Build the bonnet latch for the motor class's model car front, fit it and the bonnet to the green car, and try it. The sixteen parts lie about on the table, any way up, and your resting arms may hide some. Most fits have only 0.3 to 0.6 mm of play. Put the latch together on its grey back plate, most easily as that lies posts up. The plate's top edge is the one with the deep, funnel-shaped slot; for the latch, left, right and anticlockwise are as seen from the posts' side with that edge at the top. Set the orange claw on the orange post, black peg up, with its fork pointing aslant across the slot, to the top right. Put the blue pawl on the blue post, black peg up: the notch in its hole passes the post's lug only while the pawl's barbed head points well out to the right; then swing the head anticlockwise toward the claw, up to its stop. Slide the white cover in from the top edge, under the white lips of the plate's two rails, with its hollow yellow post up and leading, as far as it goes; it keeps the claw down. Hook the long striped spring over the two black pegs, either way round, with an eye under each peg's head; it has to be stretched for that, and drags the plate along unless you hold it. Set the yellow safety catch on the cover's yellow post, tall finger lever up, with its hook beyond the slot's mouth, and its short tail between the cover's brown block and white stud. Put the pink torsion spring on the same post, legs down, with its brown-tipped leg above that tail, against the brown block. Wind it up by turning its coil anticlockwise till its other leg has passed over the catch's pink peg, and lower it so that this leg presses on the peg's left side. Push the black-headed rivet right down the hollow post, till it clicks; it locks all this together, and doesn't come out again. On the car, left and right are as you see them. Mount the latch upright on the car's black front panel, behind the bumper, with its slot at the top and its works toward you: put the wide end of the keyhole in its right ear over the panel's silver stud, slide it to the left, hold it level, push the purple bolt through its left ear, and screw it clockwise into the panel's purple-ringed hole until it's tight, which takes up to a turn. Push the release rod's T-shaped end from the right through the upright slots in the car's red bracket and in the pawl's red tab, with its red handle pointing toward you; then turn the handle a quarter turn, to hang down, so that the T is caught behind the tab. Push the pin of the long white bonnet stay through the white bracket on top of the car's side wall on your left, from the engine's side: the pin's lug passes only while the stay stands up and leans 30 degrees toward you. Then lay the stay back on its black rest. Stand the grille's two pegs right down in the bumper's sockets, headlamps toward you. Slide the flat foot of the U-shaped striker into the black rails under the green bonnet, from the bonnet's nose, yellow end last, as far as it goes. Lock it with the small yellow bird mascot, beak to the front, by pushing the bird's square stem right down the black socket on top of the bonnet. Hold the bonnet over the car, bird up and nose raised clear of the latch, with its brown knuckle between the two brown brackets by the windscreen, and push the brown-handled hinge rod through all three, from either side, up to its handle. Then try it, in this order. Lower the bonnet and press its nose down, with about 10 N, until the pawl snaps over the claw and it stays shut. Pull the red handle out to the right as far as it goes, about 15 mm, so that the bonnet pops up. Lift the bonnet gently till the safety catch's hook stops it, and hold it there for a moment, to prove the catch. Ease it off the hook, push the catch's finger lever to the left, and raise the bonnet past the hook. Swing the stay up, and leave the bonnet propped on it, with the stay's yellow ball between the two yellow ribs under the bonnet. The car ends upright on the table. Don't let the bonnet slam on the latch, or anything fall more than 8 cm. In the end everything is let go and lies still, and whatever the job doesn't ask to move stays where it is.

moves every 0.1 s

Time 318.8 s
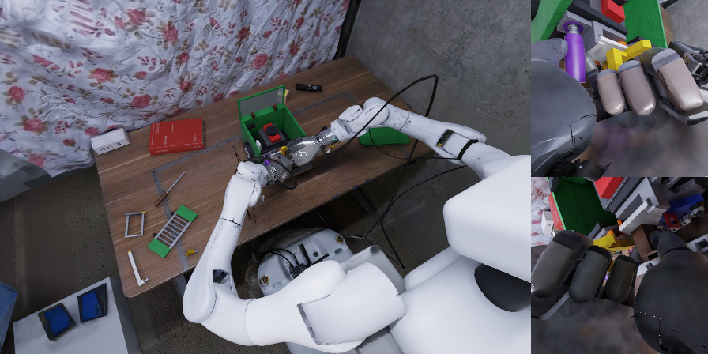C559 R525714401467569565590501544015e646658371 L501714392467541585594515530020e467663265

L494498510
L493497511
R499500498 L492497512
R499500498 L492497512502499501490
